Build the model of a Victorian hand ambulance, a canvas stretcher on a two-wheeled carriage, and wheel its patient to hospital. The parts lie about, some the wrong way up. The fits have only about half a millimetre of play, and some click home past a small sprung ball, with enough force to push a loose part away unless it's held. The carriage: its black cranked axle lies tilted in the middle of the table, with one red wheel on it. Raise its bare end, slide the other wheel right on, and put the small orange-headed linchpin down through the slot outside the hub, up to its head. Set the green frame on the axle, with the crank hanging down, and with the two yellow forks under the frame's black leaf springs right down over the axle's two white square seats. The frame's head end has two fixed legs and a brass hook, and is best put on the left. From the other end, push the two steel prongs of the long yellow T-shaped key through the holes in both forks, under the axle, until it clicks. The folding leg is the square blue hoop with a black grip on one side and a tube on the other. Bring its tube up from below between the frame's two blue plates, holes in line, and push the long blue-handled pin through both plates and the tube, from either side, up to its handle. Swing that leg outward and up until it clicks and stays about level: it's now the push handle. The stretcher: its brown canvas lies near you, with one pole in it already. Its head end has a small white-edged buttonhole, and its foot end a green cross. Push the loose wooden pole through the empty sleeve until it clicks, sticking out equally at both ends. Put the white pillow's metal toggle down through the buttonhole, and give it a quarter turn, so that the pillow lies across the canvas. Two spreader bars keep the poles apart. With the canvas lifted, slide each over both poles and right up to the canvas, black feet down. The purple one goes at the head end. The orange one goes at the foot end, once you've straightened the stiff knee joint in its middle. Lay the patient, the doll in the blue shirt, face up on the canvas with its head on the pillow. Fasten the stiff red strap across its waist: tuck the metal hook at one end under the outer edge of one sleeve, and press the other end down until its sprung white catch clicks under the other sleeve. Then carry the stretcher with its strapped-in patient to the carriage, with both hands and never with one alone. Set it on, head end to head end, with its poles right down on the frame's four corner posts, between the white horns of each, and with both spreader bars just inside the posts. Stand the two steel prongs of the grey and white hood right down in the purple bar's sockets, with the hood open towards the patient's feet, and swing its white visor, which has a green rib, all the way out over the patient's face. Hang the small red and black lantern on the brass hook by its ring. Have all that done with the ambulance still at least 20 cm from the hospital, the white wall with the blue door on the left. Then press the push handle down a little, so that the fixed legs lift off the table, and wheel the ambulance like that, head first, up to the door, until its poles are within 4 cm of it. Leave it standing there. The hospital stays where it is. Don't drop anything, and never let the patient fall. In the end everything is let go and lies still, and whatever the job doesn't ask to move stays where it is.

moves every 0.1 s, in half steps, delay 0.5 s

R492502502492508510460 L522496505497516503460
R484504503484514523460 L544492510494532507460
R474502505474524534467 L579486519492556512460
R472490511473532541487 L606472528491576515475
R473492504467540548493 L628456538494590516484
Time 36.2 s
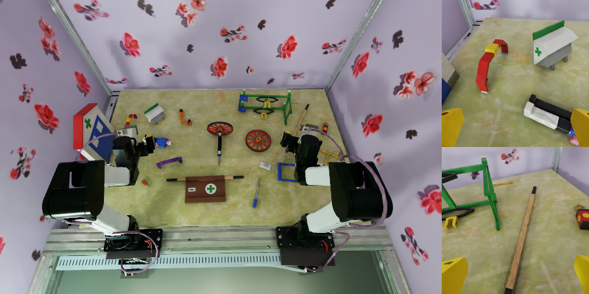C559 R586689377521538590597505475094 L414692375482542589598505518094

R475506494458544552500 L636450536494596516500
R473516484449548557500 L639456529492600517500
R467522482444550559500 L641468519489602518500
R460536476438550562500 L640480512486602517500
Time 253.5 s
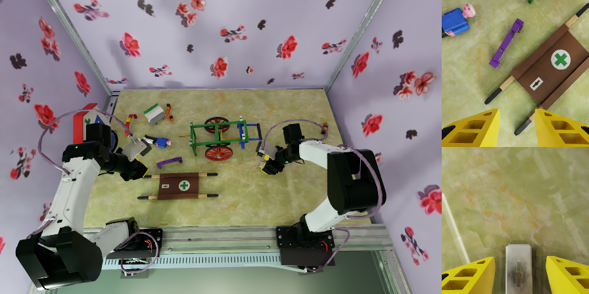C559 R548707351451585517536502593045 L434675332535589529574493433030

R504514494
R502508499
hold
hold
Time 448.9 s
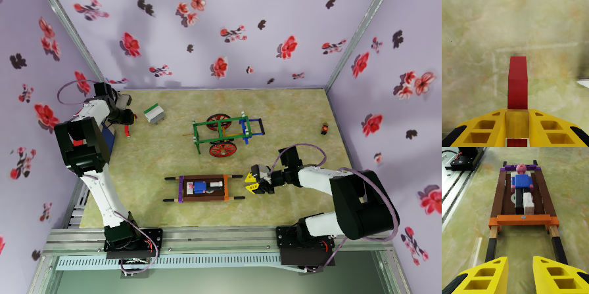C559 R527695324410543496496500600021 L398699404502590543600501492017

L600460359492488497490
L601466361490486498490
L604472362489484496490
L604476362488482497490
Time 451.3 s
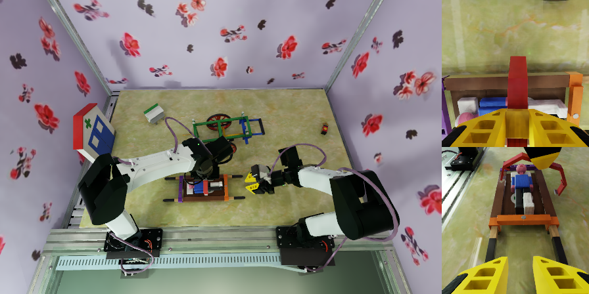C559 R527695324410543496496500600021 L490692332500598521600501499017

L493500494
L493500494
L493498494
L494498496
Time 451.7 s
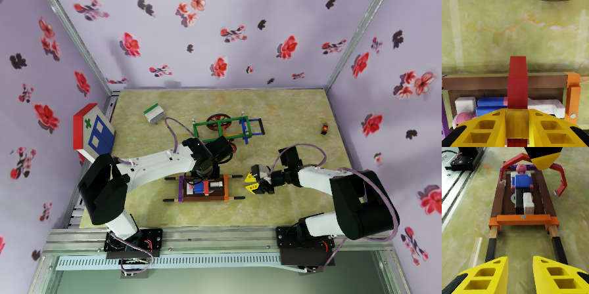C559 R527695324410543496496500600021 L490692332501598520600499502017

L495498498
hold
hold
hold
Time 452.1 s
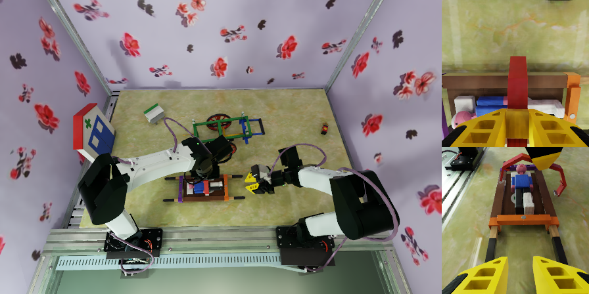C559 R527695324410543496496500600021 L490692332500598519600499503017

hold
hold
L501506502
L499510503501500502490
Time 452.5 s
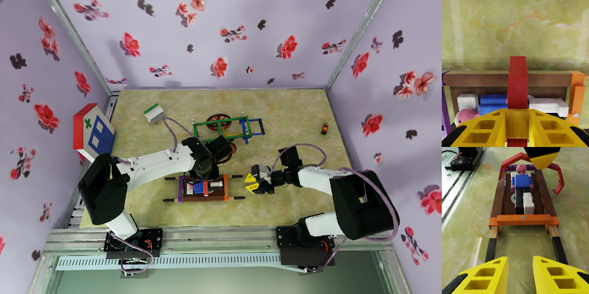C559 R527695324410543496496500600021 L489692331499598518600500503017

L500516504
L498522505
L498526505499500503490
L496532506
L500528504
L502528504
L503526503
L503524503
L503524503
L501522502
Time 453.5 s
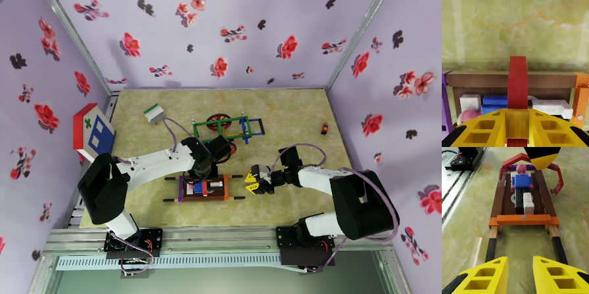C559 R527695324410543496496500600021 L488693331498598518600501504017

L501520502
L501510502
L503502503
hold
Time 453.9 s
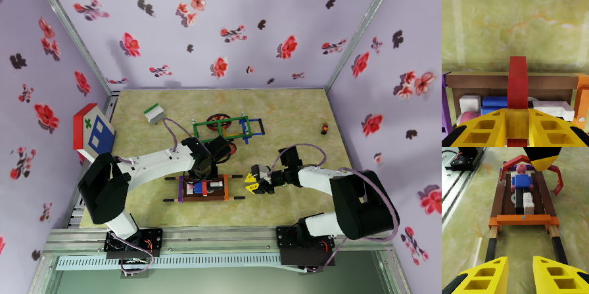C559 R527695324410543496496500600021 L488694332498598518600501504017

hold
hold
L501500497
L501500493
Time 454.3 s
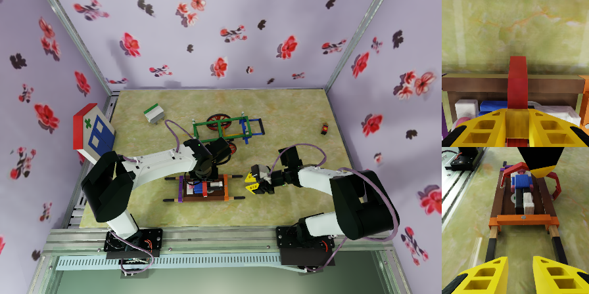C559 R527695324410543496496500600021 L488696332498598517600502503017

L501500488
L502502486
L501500482
L503498479
L503496483
L504492489
L502490495503496497490
L502490495503496497490
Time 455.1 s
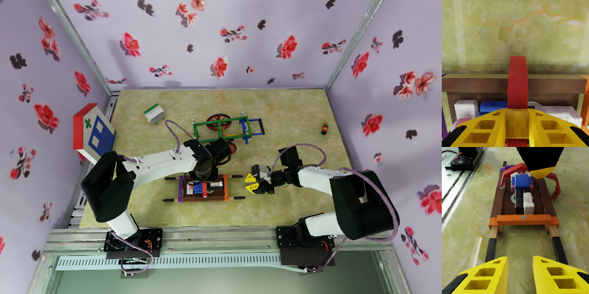C559 R527695324410543496496500600021 L488697331497599517600503502017

L503490497503496497490
L503490497503496497490
L503490497
L503490497
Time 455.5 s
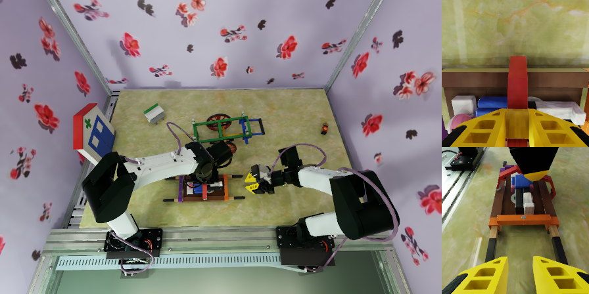C559 R527695324410543496496500600021 L488697329497599516600503502017

L502490499
L501490502
L499494503
L499496503
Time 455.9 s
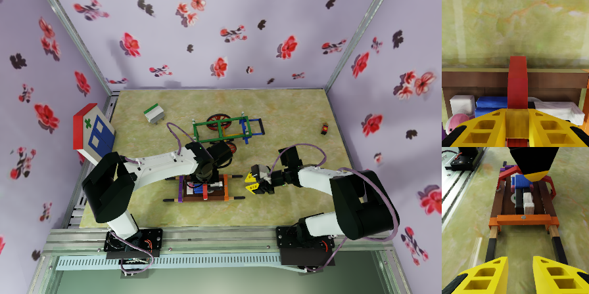C559 R527695324410543496496500600021 L488697329497599517600502503017

hold
hold
hold
L497494499503500501490
